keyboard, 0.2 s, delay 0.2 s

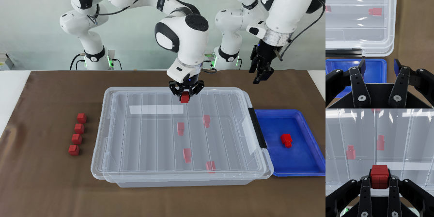R 107 689 565, 0 100 1, -100 0 -4, 32. L 365 582 589, 0 100 0, -2 0 100, 56. Camera 886, 2 80 59, 100 -3 0

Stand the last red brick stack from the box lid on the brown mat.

R> x32 L> x1
